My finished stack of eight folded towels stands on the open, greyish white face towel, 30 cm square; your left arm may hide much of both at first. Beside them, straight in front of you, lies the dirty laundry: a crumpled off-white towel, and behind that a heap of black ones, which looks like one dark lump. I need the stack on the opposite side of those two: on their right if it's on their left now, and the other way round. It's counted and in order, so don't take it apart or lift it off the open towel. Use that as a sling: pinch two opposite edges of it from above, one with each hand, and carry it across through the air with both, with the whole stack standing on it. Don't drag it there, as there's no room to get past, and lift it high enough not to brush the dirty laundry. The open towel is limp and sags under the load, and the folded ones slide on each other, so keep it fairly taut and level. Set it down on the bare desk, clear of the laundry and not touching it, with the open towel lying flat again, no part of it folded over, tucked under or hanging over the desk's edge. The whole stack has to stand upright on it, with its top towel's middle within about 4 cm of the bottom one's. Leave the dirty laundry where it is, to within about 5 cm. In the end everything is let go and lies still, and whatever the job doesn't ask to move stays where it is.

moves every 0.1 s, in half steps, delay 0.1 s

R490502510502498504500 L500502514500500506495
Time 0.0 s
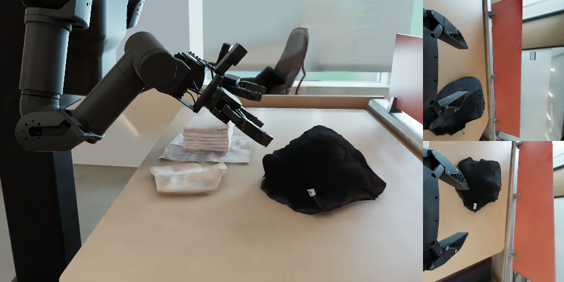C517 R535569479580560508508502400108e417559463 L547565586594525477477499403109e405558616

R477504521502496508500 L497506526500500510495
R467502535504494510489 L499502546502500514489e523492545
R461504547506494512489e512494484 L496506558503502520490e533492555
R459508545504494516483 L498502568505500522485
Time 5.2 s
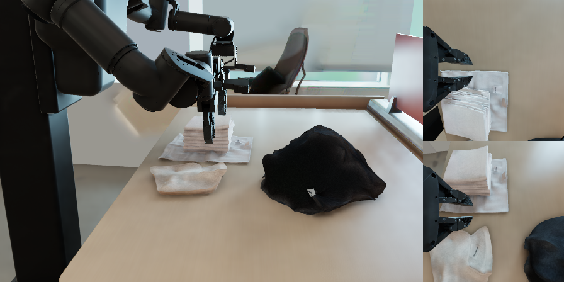C517 R497598573504596527488528405030e472536475 L508598658498598479487479403032e445503669

R479540525492500502500 L474542483
R473550529490502502500e511496546 L473550479504502502500
R477534519492500502500e515486532 L476536487
R488528512492498500500 L482532486e496498502
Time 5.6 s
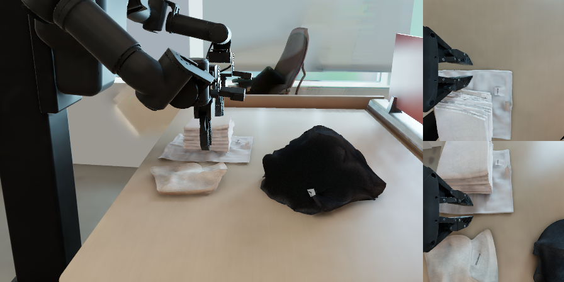C517 R493606577503598522487522403030e473536481 L503606655497598482486482403032e443504669

R490530514 L484534490e496496502
R484530516496500502500 L482530494
R488524510e505494522 L488522494502500500500
R492520510496500502500e508490518 L488520494
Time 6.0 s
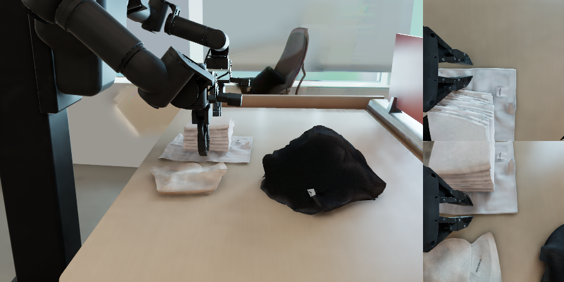C517 R491611580503598520486520403030e473536485 L502611654498598482487482403032e443504669

R498516504 L490518494
R494514506 L492518496
R494512506 L494518496
R494512506 L494516498
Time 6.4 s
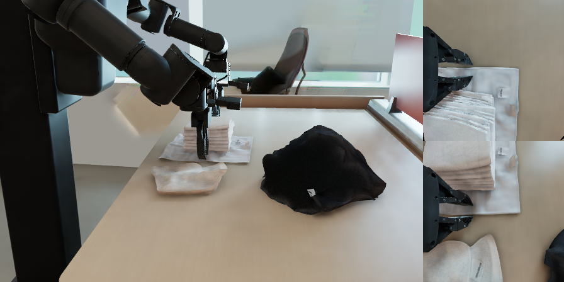C517 R491614580503598518486518403030e474535487 L501614653498598483486482402032e443505669

R496512504 L496514496
R496510502500500500487 L496512496500502500485
R496510502500500500487e506494506 L496512498500502500485
R496506502500500502473e506492506 L496508498500500502471
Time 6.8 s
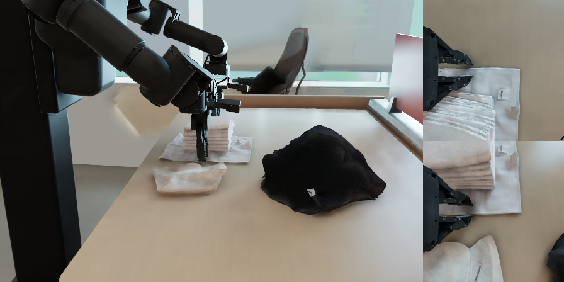C517 R490616581503598518486518403020e474535487 L501616653498599483486483403022e443506669

R498502500498498500480 L496504496498500502478
R498502498498500500489 L498502500500500500487
R498502496498500500492 L500502506502500500492
R498502498498500502492 L500500506502500500492
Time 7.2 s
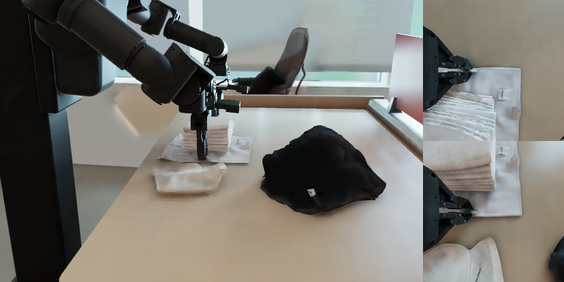C517 R490616581503598518486519403009e474535488 L500617652497598482486482403009e443507668

R498502498498500502492 L500500504502500500492
L500500504
L500500504
hold
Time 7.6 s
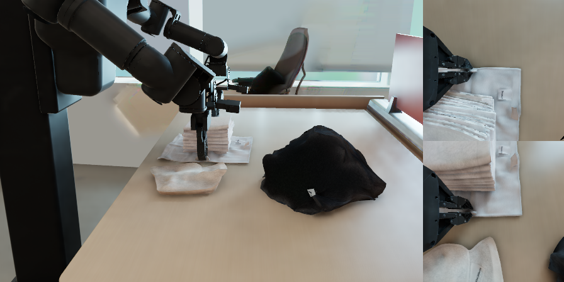C517 R490616581503598518486518403009e474534488 L500617652497598482486482403009e443506669

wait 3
R498490498502500500492 L500488502498500500492
R500476500 L500476502
R502456506512500498492 L502454496490500502492
R504440514520500497492 L502440488480500501492
R508438518522500495492 L502436482478498501492
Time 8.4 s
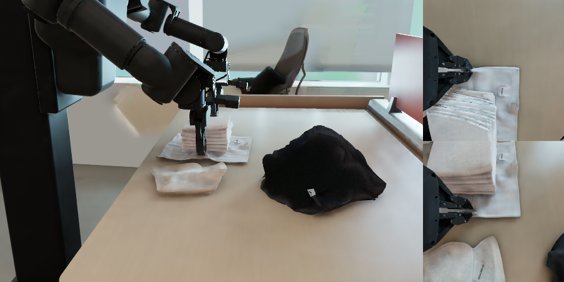C517 R489609581503597524486524404009e475534484 L499609651495597475486474404009e442503670

R507438522522500495492 L503440480482500502492
R506440512514502496492 L504442482488500500492
R506440502508502498492 L506444490494500498492
R502436492 L500440482
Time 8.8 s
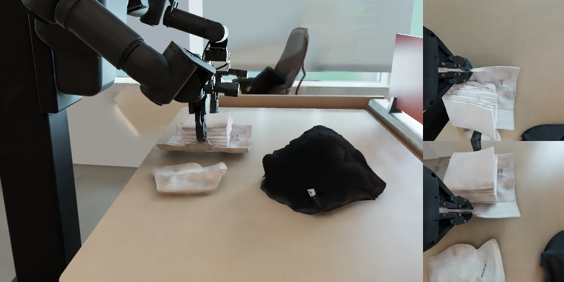C517 R490598583504594533486533407009e475532478 L499598649495594467487466407009e441496671

R499434480 L499434468
R497438468 L495440458
R495442458e513464450 L493446450
R493452450502498498492e512460442 L490456442
